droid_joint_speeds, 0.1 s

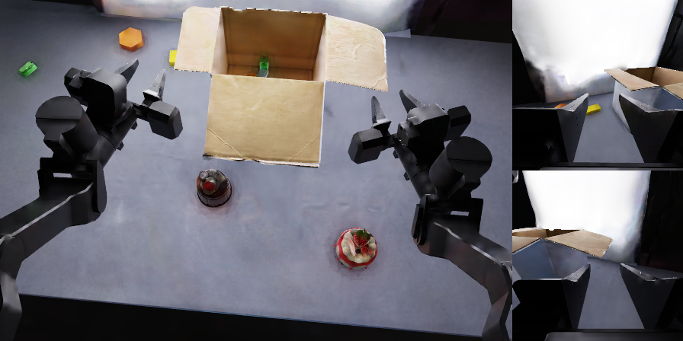R joints 0 117 55 55 -20 -2, 537 -189 129, 93 35 -11, 35 -94 -1, 46. L joints 2 112 57 49 20 2, 538 209 159, 94 -31 -11, -31 -95 1, 46. Camera 148 -1 747, 37 3 -93, 9 -100 0

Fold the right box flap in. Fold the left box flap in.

[0.00, 0.00, 0.00, 0.00, 0.00, 0.00, 0.42, -0.02, 0.01, -0.02, 0.02, -0.01, 0.00, 0.42]
